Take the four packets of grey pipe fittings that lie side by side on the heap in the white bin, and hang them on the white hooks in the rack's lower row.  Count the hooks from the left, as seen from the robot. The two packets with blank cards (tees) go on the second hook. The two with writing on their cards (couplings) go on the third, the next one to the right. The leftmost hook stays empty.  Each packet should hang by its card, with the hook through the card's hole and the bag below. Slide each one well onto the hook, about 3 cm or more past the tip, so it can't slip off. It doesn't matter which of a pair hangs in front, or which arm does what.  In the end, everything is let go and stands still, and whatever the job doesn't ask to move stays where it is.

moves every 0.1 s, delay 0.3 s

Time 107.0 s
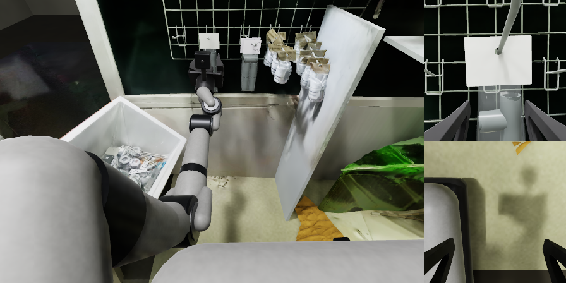C545 R592687286508599514600491502089e580600211 L496572422511460591599501488055e483593292

L485526478488499503500
L481527485485499504500
L481531492483500505500
L480531493482500505500
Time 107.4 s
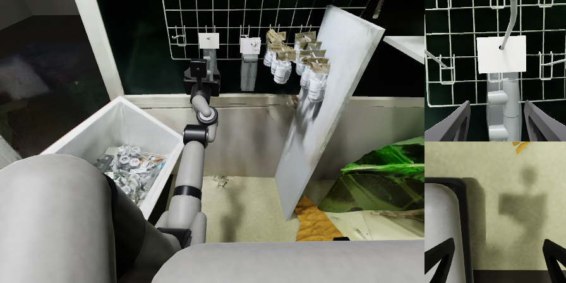C545 R592687286508599514600491502089e580600211 L492576411511466593599503489055e480602281

L478530491482500505500
L487518494490500504500
L488518492490501503500
L484523488486501504500
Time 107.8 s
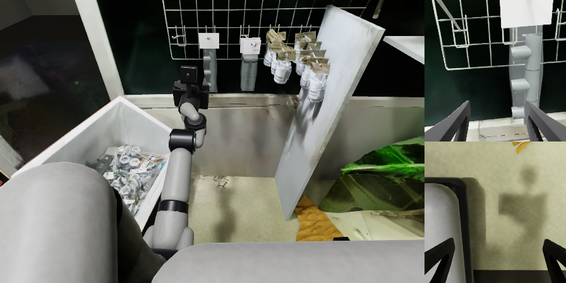C545 R592687286508599514600491502089e580600211 L484587407510491599599506491055e475605274

L484520490489500503500e494503491
L485520489489500503500e495503492
L484523485486500504500
L484517488489500504500
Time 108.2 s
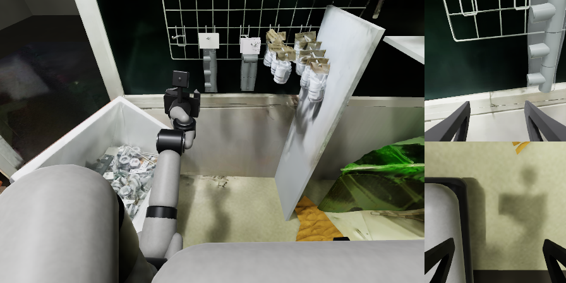C545 R592687286508599514600491502089e580600211 L477595404509508599599510491055e470606271

L484518486489500504500
L482522481487500504500
L482518483489500504500
L483519482488501503500
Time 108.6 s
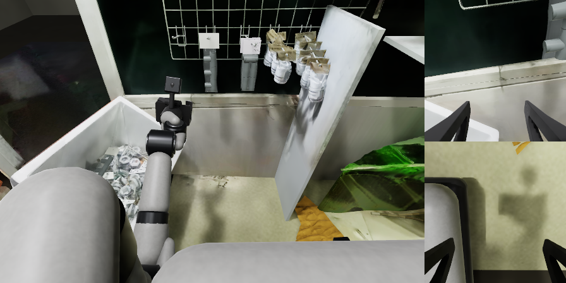C545 R592687286508599514600491502089e580600211 L471603399507525597599512490055e467607268

L483519479487501503500
L481517480488500504500
L483517479488500503500
L482517476487500503500
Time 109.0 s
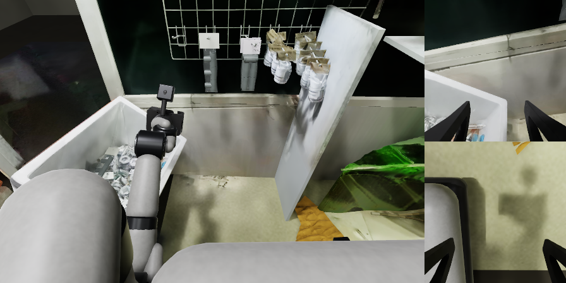C545 R592687286508599514600491502089e580600211 L463610392504541591598516489055e462607265

L481515477488500503500
L483515476488501503500
L482514474488501503500
L482512474489500503500
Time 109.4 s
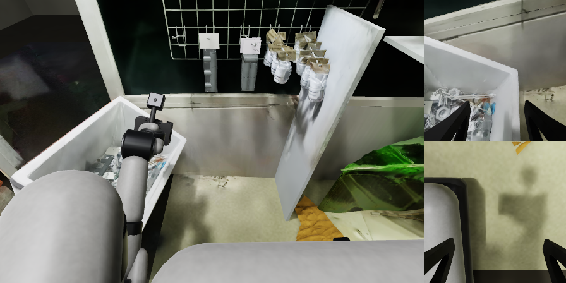C545 R592687286508599514600491502089e580600211 L454617383499557582598519488055e456606263

L490509483493501502500
L494507487494501501500
L493507486493501500500
L492506487494501501500
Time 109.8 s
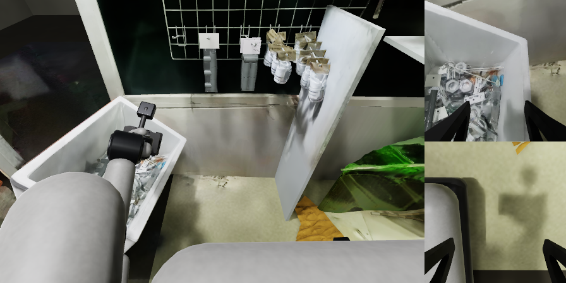C545 R592687286508599514600491502089e580600211 L446622374495568573597521486055e449604260

L494505489495501501500
L497506490496501500500
L497504492497500500500
L498504493497501500500e490495498
